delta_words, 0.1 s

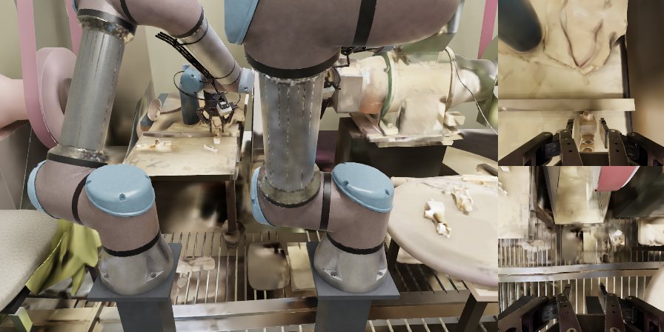R 134 371 883, 0 100 0, 100 0 1, 43. L -127 520 1251, 0 98 21, 100 0 -1, 40. Camera 565, 0 48 88, 100 1 0

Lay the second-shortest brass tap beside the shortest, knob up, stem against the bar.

R right 0 tipaway 0 open 1 L left 2 up 33 near 8 tipnear 1 cw 15 tipleft 3 open 2
